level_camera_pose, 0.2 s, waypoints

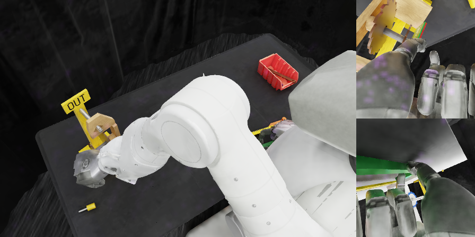R 336 948 516, -56 82 -10, 45 20 -87, 11, tips -40 -85 194, -40 -103 195, -24 -78 98, -3 -82 92, 18 -87 80. L -251 779 346, -19 96 20, -90 -9 -42, 17, tips -43 79 195, -42 103 194, -25 75 101, -5 77 96, 15 81 86. Camera 960, 1 83 56, 100 -1 0
R584737379444582490545520413011t500500500i500500500m500500500r500500500l500500500 L437695337481596520410491458017t500500500i500500500m500500500r500500500l500500500

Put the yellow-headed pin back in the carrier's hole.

R584735379444582490545520413000 L438702335481598508402482487024t499498501i499503501
